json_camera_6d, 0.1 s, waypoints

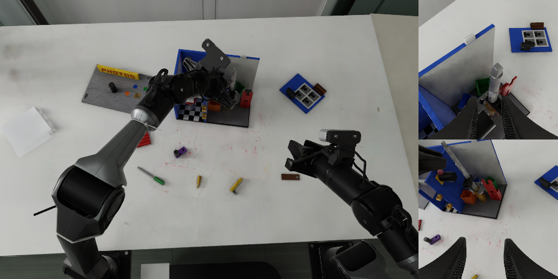R 206 15 758, -37 -46 81, 91 -2 40, 35. L 37 -152 859, 53 -23 82, 67 70 -23, 22. Camera 957, 1 -35 -94
{"right": {"position": [0.206, 0.015, 0.758], "rotation": [0.170, -0.890, -0.424, 0.914, -0.019, 0.405], "gripper": 0.035}, "left": {"position": [0.037, -0.152, 0.859], "rotation": [0.521, -0.673, -0.525, 0.671, 0.703, -0.235], "gripper": 0.022}}

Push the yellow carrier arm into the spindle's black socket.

{"right": {"position": [0.188, 0.017, 0.773], "rotation": [0.242, -0.920, -0.308, 0.890, 0.085, 0.447], "gripper": 0.033}, "left": {"position": [0.013, -0.145, 0.830], "rotation": [0.527, -0.671, -0.522, 0.654, 0.712, -0.256], "gripper": 0.021}}
